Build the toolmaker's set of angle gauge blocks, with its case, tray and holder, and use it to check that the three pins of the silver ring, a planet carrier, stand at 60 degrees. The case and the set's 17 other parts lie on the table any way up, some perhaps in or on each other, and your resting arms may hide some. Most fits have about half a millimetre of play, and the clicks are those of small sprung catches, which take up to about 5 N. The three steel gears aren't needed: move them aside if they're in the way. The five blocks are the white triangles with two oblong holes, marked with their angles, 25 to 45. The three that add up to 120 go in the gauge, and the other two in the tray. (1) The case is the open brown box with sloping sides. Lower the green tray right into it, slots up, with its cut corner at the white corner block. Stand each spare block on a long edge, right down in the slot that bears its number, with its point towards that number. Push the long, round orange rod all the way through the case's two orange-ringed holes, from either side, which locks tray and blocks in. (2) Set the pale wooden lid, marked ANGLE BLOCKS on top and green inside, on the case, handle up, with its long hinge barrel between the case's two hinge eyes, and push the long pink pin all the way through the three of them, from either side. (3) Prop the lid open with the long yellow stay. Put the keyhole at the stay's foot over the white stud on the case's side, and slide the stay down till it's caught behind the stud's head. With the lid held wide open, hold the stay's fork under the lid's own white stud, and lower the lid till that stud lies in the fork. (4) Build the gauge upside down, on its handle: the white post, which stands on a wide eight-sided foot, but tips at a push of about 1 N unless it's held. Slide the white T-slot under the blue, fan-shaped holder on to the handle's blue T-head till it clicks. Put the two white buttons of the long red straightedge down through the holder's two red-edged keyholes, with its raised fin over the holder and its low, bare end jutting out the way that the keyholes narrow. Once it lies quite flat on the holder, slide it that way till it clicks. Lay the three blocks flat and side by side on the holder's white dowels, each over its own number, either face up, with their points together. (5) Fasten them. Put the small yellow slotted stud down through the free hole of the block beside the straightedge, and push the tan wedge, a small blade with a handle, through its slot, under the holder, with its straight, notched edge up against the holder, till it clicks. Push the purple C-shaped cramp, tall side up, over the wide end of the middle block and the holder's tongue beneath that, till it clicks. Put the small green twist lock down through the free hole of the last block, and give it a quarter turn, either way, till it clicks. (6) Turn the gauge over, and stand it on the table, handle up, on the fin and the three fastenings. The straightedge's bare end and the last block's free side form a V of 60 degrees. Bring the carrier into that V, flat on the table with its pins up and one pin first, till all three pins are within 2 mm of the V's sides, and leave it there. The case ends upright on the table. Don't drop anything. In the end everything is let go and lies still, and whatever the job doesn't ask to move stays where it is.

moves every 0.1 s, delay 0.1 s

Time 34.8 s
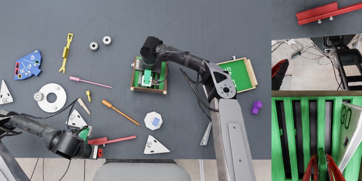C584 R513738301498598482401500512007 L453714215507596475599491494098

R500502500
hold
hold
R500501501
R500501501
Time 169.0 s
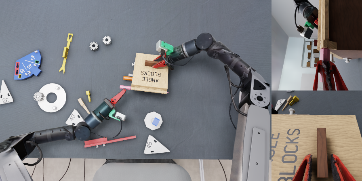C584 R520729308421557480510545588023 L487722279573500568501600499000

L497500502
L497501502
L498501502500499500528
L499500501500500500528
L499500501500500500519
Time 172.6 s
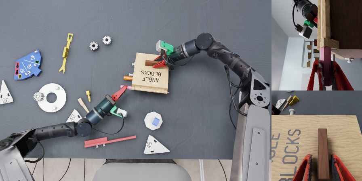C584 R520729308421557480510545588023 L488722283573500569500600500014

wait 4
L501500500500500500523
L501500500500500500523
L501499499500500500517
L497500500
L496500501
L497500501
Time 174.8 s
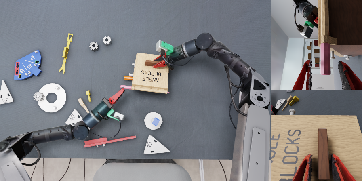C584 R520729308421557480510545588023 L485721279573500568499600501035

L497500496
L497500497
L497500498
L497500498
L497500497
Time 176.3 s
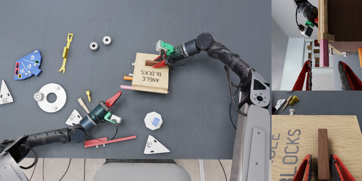C584 R520729308421557480510545588023 L482722276573500568499600501035

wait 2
L500498500500501499500
L499497500500502498500
L497495502500504498500
L495495502500506499500
L492495504500507500500
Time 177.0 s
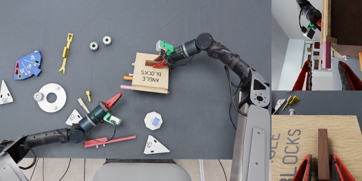C584 R520729308421557480510545588023 L482720275577498564504600499035

L489496505499508501500
L487498505498508502500
L485500506498507504500
L484503507497506506500
L482505509496505506500
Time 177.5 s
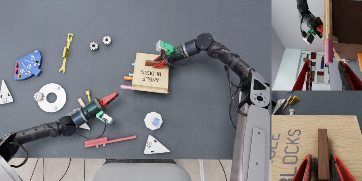C584 R520729308421557480510545588023 L478720276585503552501600492035

L480506510496504507500
L480507510497502508500
L481506510497501507500
L485505508497500505500
L489503507499500504500
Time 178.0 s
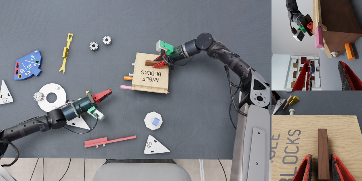C584 R520729308421557480510545588023 L470723279587515547491598484035

L495501504
L497501503
L498501502
L498501501
hold
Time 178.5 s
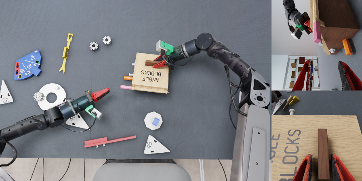C584 R520729308421557480510545588023 L469723279587516546490598484035

hold
L499501502
L499502503498499500500
L499503504496499500500
L499504505493499500500
L498506507492498500500
L497507509491498500500
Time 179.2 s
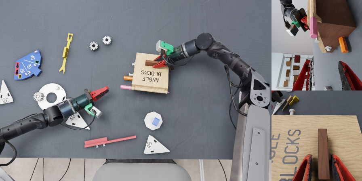C584 R520729308421557480510545588023 L468725281586521547489596475035

L496509510488497500500
L496509512487497500500
L496509512485495500500
L494510514486495501500
L493510515483493500500
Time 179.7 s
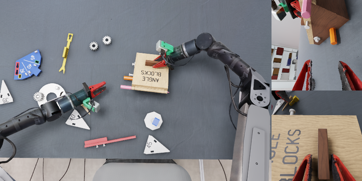C584 R520729308421557480510545588023 L464731287582535546492586450035

L491510517482492500500
L490509518482490500500
L489508519482489500500
L487508520483488501500
L486507521483486500500
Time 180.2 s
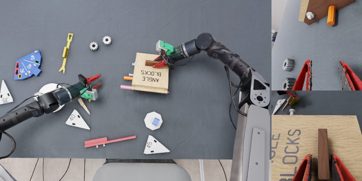C584 R520729308421557480510545588023 L456738295572552546505562422035

L484506521483485500500
L482505521484484500500
L481503521484482500500
L480502521484481500500
L480500521485480500500
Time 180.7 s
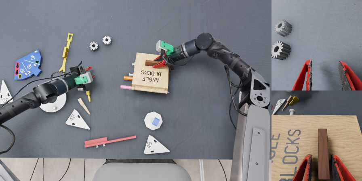C584 R520729308421557480510545588023 L445742304557567548533534412035

L479499521487479499500
L479497520488479499500
L478497519489479499500
L479495518490479499500
L480494517491479499500
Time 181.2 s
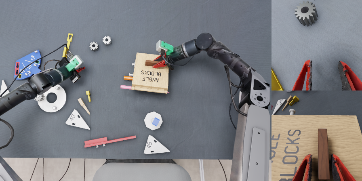C584 R520729308421557480510545588023 L432742313538579549567513427035

L480492516492479499500
L481491515493480499500
L482491514495481499500
L484491512496482499500
L486492511496484499500
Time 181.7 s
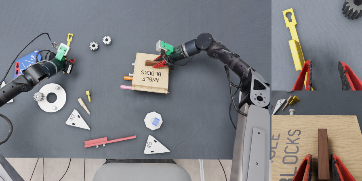C584 R520729308421557480510545588023 L421739319521585549590503457035

L488492510497485499500
L489492509498487499500
L492494507499490499500
L494495505499491499500
L497496504499494500500
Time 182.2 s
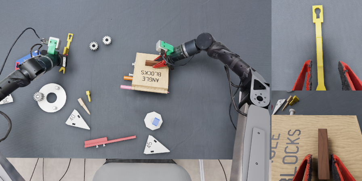C584 R520729308421557480510545588023 L414736322511587549598500479035

L500497503
L502498503
L503500502
L503500501
L504500501
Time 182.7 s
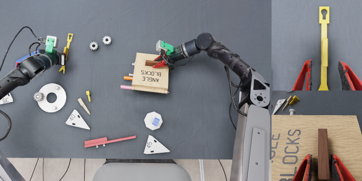C584 R520729308421557480510545588023 L413735323509587549598500481035

L504500501
L503500500
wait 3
L500505503500499500493
L501511506500499500493
L502514507
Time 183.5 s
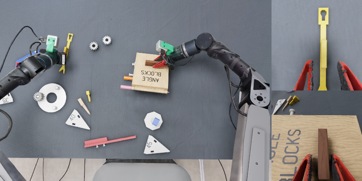C584 R520729308421557480510545588023 L413736325508587549598501482029

L504515507
L503516505
L504515505
L504514505
L504513505
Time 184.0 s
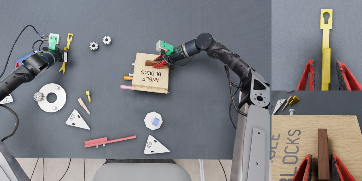C584 R520729308421557480510545588023 L413742328508587550599501483029

L504513504
L503510503
L502508502
L502506501
L502506501
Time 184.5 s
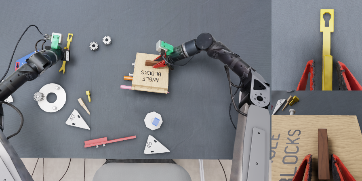C584 R520729308421557480510545588023 L414745330508586550598501483029

L502505500499501499471
L502503499499501499471
L501502499500500500486
L501501499500500500492
L501502499500501500492
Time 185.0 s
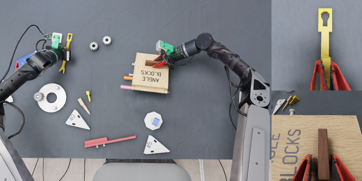C584 R520729308421557480510545588023 L414746330509587549598500482010

L500502499500501500492
L500498499
L500494499
L499489500
L499485500
L496482501
L496481502
L496481502
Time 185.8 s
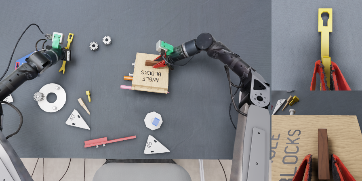C584 R520729308421557480510545588023 L415742329510587548598500480010

L496481501
L497487501
L496493501
L497497500
L497498500
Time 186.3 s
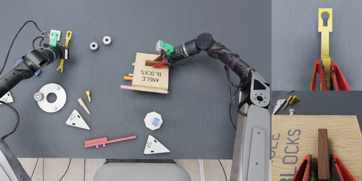C584 R520729308421557480510545588023 L415738330510587549598500480010

L497498500
L497498500
L498498501
L499498501
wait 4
R500501500499501501500
R500502501
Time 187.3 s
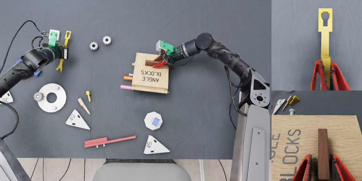C584 R520728308420557480510546588023 L415737330509587549598500481010

R500503501498500500500
R500503500499500500477
R498501499500500500477
R499501499500500500489
R499501500500500500489
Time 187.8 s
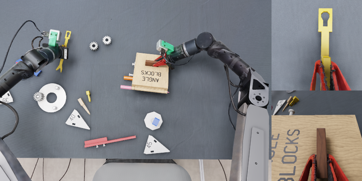C584 R521729308420557480511547588012 L415737330509587549598500481010

R499501500500500500489
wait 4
L504499499499498497491
L516496495496494491491
L532491492492490484491
L546484488488488478491
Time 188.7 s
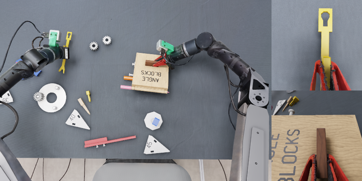C584 R521729308420557480511547588012 L419736327516589544599487491010

L554478487485488475491
L557474486484488475491
L553473487485489478491
L543476488488492483491
L528484492492496490491
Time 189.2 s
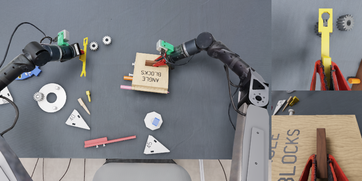C584 R520729308420557480511547588012 L443725320544586526584451522010

L513492497497499496491
L505498500
L503500499
L503500499
L503500499
L502500500
L502500500
L502500500
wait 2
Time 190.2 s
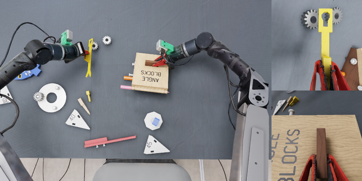C584 R520729308420557480511547588012 L446723319546585524582448524010

hold
L504501498498499498491
L515503494494496493491
L528507488487492487491
L539508484482488482491
L546510481477485479491
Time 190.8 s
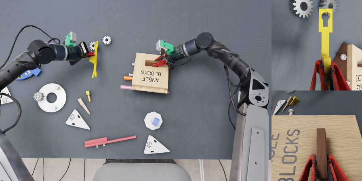C584 R520729308420557480511547588012 L456723315558580517569441541010

L549507481474483477491
L549505484472482477491
L546504486471482479491
L540503490472483481491
L533502493476485484491
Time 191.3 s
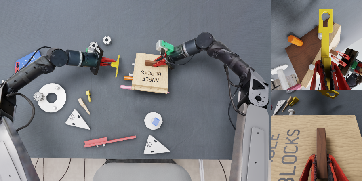C584 R520729308420557480511547588012 L480723307582557505526454585010

L523503497481488488491
L513503498488493493491
L505503500495497497491
L501502501
L499502501
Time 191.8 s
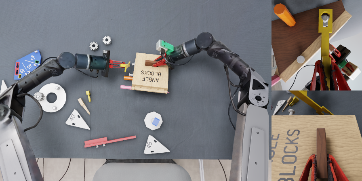C584 R520729308420557480511547588012 L486723306588548505511469594010

L499502501
L499501501
L498501501
L498501501
L499501501
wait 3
L501501500
L503501500
L505501499
